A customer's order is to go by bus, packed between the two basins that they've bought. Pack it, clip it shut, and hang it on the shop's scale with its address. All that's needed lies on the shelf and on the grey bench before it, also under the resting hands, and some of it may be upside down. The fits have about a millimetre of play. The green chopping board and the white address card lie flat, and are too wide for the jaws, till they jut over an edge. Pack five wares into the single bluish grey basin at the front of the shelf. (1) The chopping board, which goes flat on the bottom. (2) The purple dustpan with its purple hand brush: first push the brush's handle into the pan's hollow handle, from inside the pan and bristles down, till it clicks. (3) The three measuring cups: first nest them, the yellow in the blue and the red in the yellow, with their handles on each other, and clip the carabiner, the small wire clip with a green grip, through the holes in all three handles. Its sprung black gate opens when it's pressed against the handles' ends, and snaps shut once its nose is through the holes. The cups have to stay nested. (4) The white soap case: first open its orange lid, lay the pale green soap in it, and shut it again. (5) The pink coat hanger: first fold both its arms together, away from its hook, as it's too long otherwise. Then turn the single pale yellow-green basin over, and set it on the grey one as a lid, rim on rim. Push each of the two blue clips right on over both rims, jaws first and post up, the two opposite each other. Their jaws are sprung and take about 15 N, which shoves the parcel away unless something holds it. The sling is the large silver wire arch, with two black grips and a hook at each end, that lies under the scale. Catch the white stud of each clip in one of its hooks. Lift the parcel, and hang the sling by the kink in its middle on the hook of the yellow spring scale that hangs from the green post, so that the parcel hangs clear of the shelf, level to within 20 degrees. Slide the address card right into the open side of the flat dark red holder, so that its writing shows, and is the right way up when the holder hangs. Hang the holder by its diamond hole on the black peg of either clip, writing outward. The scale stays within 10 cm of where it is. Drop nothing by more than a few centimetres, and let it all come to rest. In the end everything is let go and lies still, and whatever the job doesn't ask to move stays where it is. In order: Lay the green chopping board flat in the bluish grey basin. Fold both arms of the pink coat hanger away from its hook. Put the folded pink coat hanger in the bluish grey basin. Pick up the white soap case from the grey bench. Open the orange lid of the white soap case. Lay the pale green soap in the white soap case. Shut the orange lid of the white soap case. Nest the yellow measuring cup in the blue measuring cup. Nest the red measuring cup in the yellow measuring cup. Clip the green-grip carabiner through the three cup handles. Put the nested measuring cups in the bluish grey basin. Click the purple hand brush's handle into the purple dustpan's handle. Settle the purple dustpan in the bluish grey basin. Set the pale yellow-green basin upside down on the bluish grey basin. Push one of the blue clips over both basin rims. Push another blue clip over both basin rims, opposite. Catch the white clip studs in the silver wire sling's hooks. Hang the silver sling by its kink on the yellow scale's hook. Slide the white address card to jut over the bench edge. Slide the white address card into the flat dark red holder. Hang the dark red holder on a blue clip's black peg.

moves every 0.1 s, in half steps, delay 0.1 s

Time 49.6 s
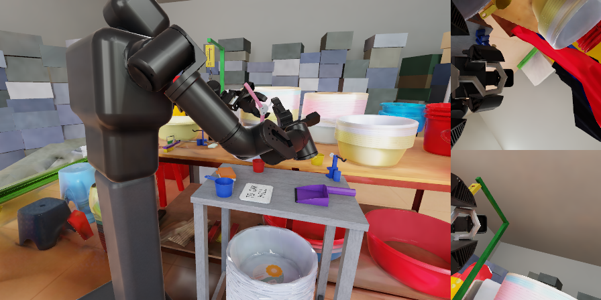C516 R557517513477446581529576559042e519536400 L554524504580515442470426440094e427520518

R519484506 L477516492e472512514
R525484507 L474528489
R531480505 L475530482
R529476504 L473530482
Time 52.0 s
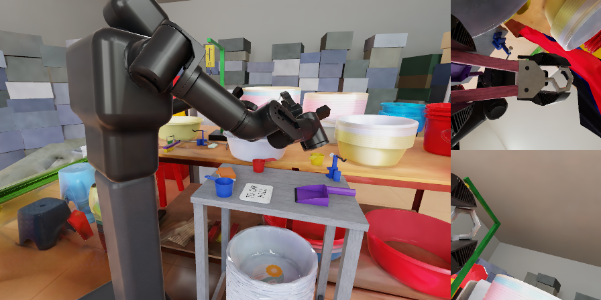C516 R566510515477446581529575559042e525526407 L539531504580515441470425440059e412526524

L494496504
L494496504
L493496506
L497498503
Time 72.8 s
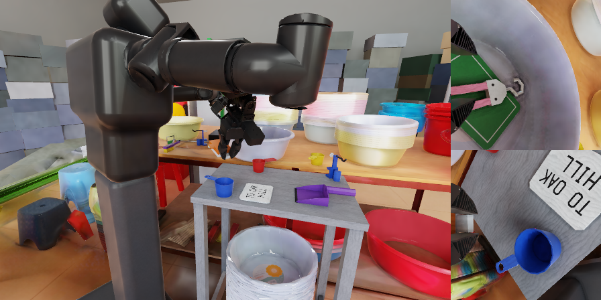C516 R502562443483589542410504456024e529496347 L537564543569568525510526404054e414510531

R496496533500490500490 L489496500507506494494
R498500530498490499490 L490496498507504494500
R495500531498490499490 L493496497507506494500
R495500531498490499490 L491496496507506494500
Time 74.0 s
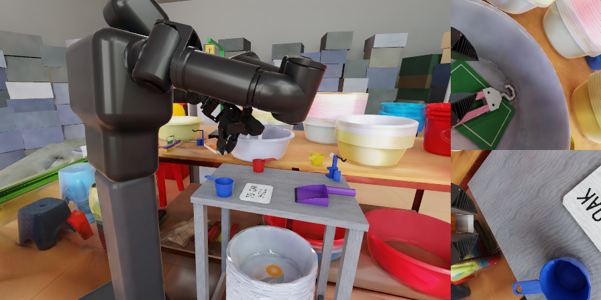C516 R498562460478591534420503440024e537504373 L532558543580554528505540408041e401510535

R499504528496494498490 L487494494506506496500
R495504526496494498490 L488496497506504496500
R493504525498494499490 L488496493504504495493
R493504525498494499490e504478535 L484494493507504494493
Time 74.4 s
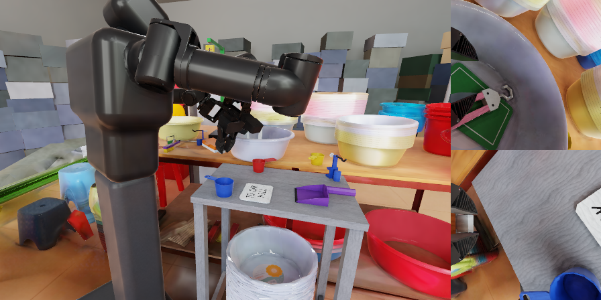C516 R498563465477592531423503436024e538501381 L530555542582550527504543410040e397510536

R492504527496494498490e505472537 L482492492507504494495
R496502529497494497490 L482494492506506496500
R493504530499492497490 L482492492506506496500
R494504528499492497490 L482494492506504496500
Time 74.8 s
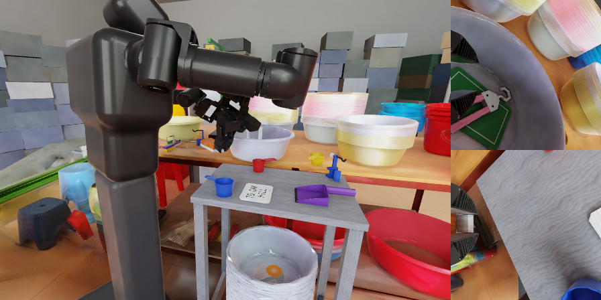C516 R496564471477593529427503432024e539498388 L526553541585545527502548412035e392510537

R492504527496494498490 L484492491507504494500
R493502525496494498490e500474535 L484494491506504496500
R493504525496494498490e499470532 L483496490506504496493
R497504527497496497490 L481494489507504494493
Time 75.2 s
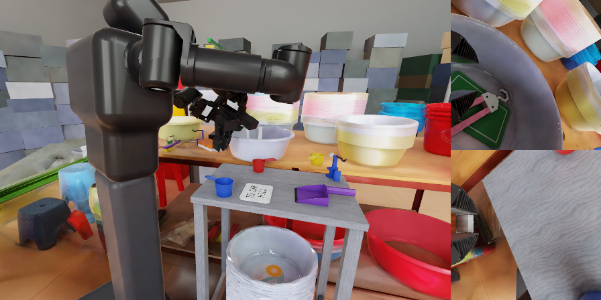C516 R494565476477594525430502428024e538495395 L523550540588540527502553415034e387509538

R492504527499494497490 L477496488506504496494
R492504527499494497490 L477494488508506497500
R492504527496494498490 L479492488509506495500
R492504527496494498490e492476538 L479494488506504496500
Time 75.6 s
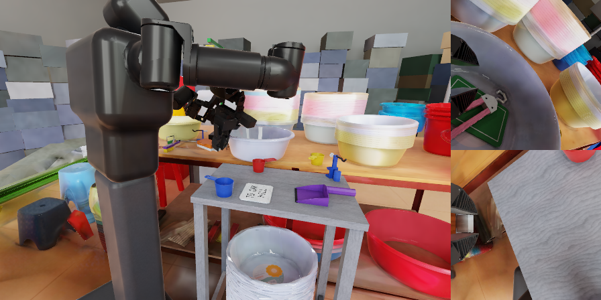C516 R492566481477595522434501425024e537493403 L519548539590535526501558418028e381509538

R493504530499494497490e491474535 L479494488506504496500
R498504525497496497490 L481494489506504496500
R494504524496496498490 L479500488506504496493
R492504527499494497490 L479500484508504497493
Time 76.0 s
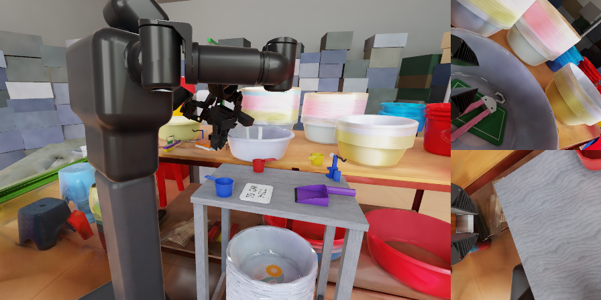C516 R491567487477595519436501423024e535489410 L515546537592530526501562422027e376508538

R492504529499494497490 L476502485507504499495
R491504526497494497490 L477500483508504497500
R492504527497494497490 L474500484508504497500
R492504529496494498490 L475502482506504496500
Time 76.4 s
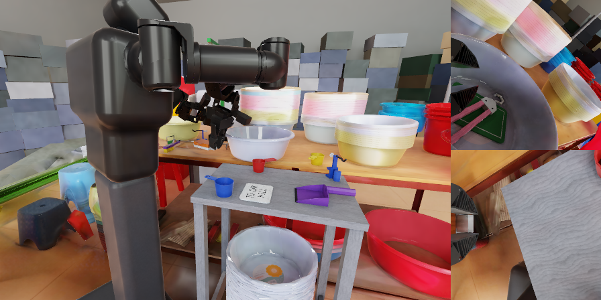C516 R488567492478596517440501420024e533488416 L510545534593527525501567426022e372507537

R492504529498496499490 L476500485506504496500
R493502525499496497490 L478502486505504498500
R497502512 L478502486507504499500
R500500504 L475504482508504497500
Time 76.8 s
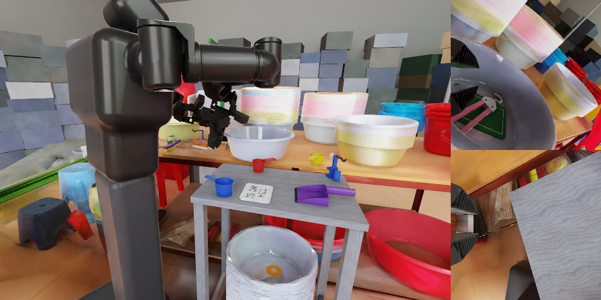C516 R487568496479597515443500418024e530487421 L505544532594523524501571430022e367507536

L474506480508504497500
L474510480507504499500
L476508481507504499500
L475506482508502497500
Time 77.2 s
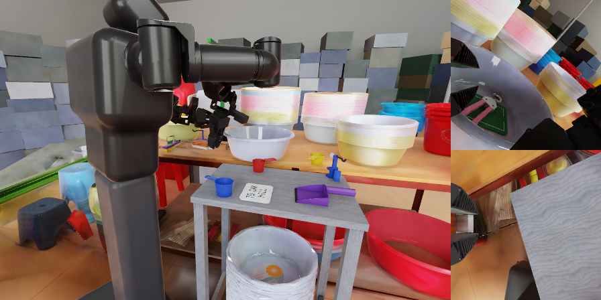C516 R487568496479597515443500418024e530487421 L500544528596519523501575434022e362506535

L473506482508502497500
L476508481507504499500
L478506481507504499500
L476506481507504499500
